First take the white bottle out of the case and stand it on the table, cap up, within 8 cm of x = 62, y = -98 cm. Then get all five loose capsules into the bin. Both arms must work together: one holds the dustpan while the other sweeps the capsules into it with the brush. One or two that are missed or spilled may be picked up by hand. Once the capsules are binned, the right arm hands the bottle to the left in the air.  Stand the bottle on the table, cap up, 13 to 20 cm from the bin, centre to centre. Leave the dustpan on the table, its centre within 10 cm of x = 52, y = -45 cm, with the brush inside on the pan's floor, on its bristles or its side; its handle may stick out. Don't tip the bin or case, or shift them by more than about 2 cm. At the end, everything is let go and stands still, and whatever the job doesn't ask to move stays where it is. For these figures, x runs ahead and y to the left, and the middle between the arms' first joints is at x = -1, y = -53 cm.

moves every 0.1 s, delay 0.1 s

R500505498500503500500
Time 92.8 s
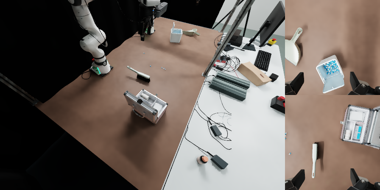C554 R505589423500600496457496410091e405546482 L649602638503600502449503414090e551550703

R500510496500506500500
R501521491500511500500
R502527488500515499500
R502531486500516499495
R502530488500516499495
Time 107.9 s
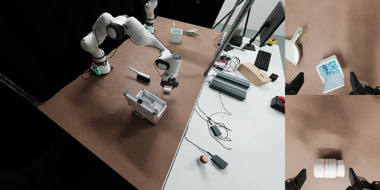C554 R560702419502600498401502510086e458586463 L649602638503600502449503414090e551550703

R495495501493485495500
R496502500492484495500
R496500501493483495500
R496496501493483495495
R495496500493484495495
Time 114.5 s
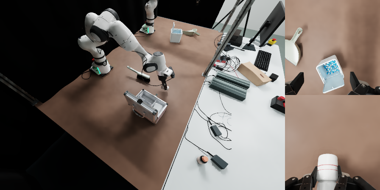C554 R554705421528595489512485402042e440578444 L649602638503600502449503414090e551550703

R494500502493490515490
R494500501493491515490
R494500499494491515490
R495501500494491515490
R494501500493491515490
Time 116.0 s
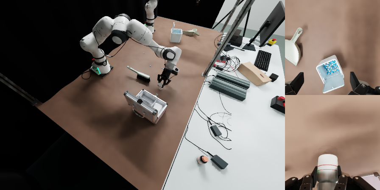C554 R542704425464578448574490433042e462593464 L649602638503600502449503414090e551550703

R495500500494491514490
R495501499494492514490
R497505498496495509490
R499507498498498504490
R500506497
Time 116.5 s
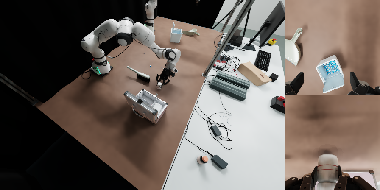C554 R540705426457566438582499443042e467600470 L649602638503600502449503414090e551550703

R499506497500499502490
R500508499
R500509499
R501504498
R500501498
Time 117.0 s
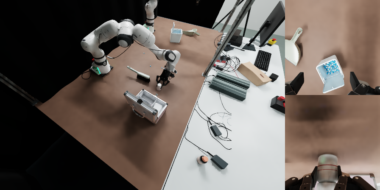C554 R540708426457565437583500444042e468602470 L649602638503600502449503414090e551550703

hold
hold
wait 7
R500500500500500500536 L503504503500501500500
R500501500500500500536 L505508505500502500500
R500501500500500500536 L511517510500504500500
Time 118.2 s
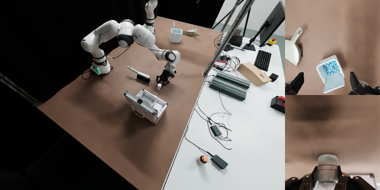C554 R540708425457565437583500444051e468602470 L650604639503600502448503415090e551550703

R500501500500500500526 L514523513499506500500
R501496501500500500516 L516526515499506501500
R502492502500500500507 L515525515499506501500
R504481505 L514524514500506500500
R504473508 L514525514500506500500
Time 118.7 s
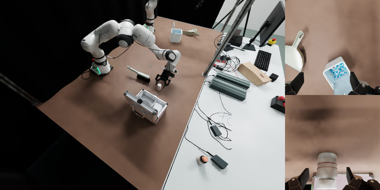C554 R541705426457565437583500444077e468601470 L658616647502600501439502421090e553550704

R501471510501503498500 L515525515499506500500
R498476510502506497500 L516524515499506500500
R490486508505510495500 L515524514499506501500
R486491508507514493500 L514524514500506501500
R483493507508515492500 L516525514500506500500
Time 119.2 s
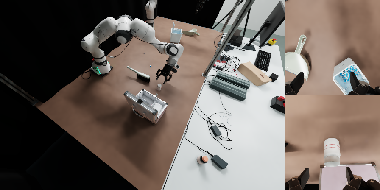C554 R539694431454571447574498432077e464593470 L666629655501600500430501429090e557552705

R484492507507515491500 L515525515499506500500
R484494510507515491500 L515524515499506500500
R484493510507515491500 L515524514499506500500
R484493509507515491500 L515524513500507500500
R483494509507515491500 L515525514500507500500
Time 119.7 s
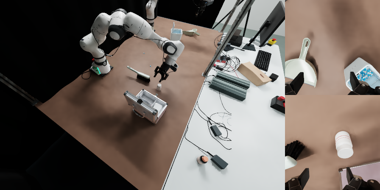C554 R532690434454583468554498416077e456583464 L673641662500600500423500436090e562554706

R483496512505515490500 L516524515500506500492
R484498513502515489500 L516524516500506500492
R483499516500515489500 L515524514500506500490
R483499516500515489500 L516524514500506500500
R483499514500515488500 L516524515500506500494
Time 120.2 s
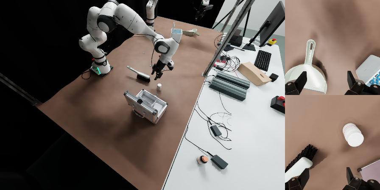C554 R524688440464592485528495404077e444570462 L680654670500600499416500446080e569558706

R483499514500515488500 L516524515500506500500
R482499515500515488496 L516524515500506499494
R483499515499515488500 L516524515500506499500
R483499514499515488500 L516524515500506500493
R482499514500515488500 L516523515500506500500
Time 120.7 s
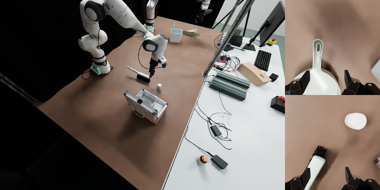C554 R517687446481598491499491400073e430557468 L688667678500600499411500455071e577563707

R483499514500515488500 L516524514500506500495
R483498513500515489500 L515524513500505500500
R490499509500509493500 L510514507
R492499507500508494500 L508512506
R493499506500510493500 L506512506
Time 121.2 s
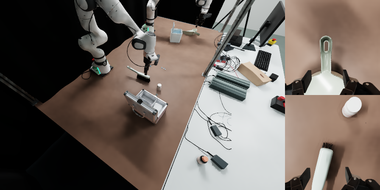C554 R510686453497600494473493404073e418549478 L695678685500600499407499462066e585570708

R489499507500509493500 L508517508
R491499506499506495500 L507512505
R494499505500506495495 L504505503
R494500505500507494495 L503503502
R491499505500507495500 L502506503
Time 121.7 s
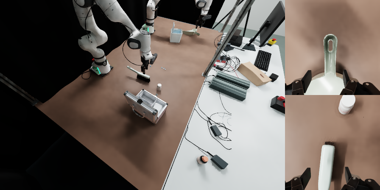C554 R507686455505600494462496408070e413547483 L697683687500600499407499462066e587573709

R492498505499507496500 L503506503
R495498504500506496500 L503504502
R495499503500505495500 L502502502
R493499504500505495500 L501501501
R495499503500504497500
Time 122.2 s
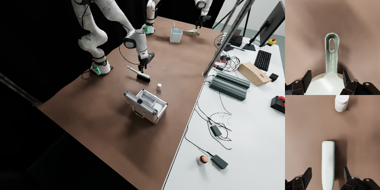C554 R504685458512599492453499412068e409546488 L698685688500600499407499462066e588574709

R497499501
hold
hold
hold
R499506500 L499505500
R499512500 L498510499
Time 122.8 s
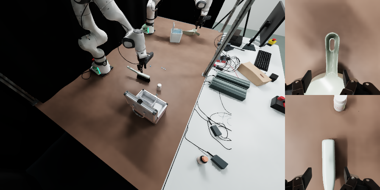C554 R503685458513599492450500413068e408546489 L698685688500600499407499462066e588574709

R500522501500502499500 L496520498
R501528500 L495525498501501499500
R501530500499501499493 L496526498501501499491
R501528499499500499493 L498523499500500500491
R501522498500500499494 L500518500500499500493
